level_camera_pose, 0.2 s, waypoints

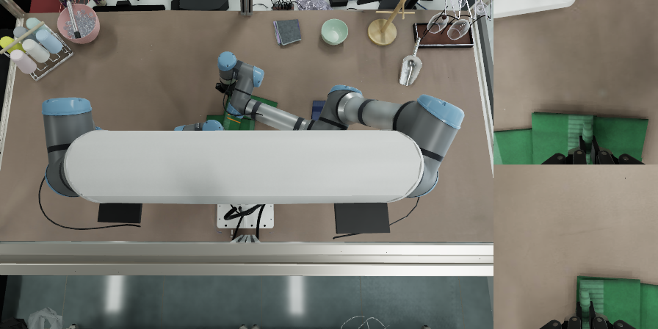R -96 1502 655, -1 100 -4, 99 0 -17, 12. L -138 1499 441, 2 98 20, -99 -1 17, 12. Camera 1530, -1 98 20, 100 1 0
R476875414499600496599500483012 L466875360502598520401499517012

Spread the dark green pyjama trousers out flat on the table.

R476868414500600496599499483000 L466867360503598520401499517000
